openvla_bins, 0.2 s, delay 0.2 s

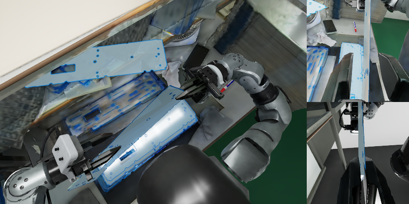R 59 -16 393, -84 46 -29, 54 74 -40, 2. L -94 94 394, 81 -36 45, 55 73 -40, 32. Camera 718, 0 -33 -94

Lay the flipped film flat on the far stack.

128 128 128 128 128 129 0 129 128 128 128 127 128 0
